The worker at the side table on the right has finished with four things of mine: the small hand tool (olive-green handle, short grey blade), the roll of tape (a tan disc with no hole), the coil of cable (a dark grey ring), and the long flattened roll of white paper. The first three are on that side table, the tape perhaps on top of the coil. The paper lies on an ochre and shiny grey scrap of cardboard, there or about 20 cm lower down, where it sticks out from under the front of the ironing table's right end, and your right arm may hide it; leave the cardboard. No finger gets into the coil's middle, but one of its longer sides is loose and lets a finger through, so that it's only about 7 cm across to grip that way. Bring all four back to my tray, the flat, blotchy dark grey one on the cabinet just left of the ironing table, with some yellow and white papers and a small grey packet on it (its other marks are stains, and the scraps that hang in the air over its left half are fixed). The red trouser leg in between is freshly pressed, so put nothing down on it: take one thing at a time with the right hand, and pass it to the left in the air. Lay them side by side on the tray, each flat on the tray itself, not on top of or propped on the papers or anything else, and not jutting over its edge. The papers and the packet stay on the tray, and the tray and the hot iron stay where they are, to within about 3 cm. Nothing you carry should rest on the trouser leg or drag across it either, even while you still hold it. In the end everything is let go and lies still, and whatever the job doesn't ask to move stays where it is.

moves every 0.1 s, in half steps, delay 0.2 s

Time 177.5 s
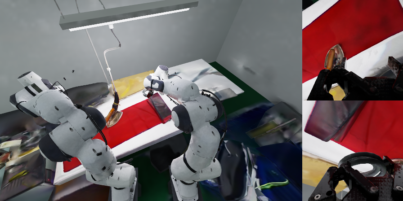C551 R489711433468594509460495408070e545610320 L349684371515599496401516506088e429604297

R422466444502472508490 L599490536517548485500
R420466445502472508490 L601490535517548485500
R419466444502472508490 L603494531520548486500
R422468444502472508490 L603494531521548488500
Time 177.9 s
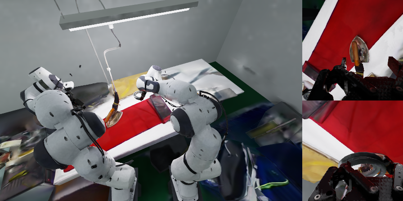C551 R471705422462592503481495402070e543608316 L370681380526597500413523544088e430602290

R420466445503472510490 L603494531522546487500
R421468447503472510490 L604494533523546488500
R432470452502476508490 L603496531526544489500
R439474457504480507490 L603496531526544489500
